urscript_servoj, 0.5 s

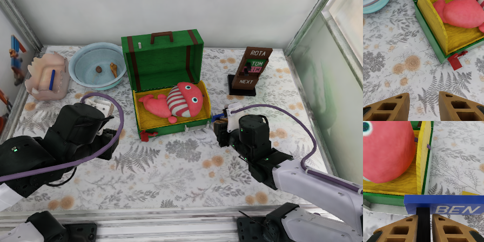R joints 24 71 21 19 4 6, 316 -173 97, 79 30 -53, 31 -95 -7, 12. L joints -40 58 49 -43 -17 -19, 242 164 182, 62 -16 -77, -25 -97 0, 27. Camera -5 1 702, 48 -7 -88, -4 -100 6
servoj([0.4270, 1.2471, 0.3679, 0.3236, 0.0637, 0.1100]) # right
rq_move(223) # right
servoj([-0.6996, 1.0182, 0.8593, -0.7550, -0.2981, -0.3372]) # left
rq_move(182) # left

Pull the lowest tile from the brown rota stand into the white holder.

servoj([0.7433, 1.3668, 0.3798, 0.4572, 0.4453, 0.3907]) # right
rq_move(255) # right
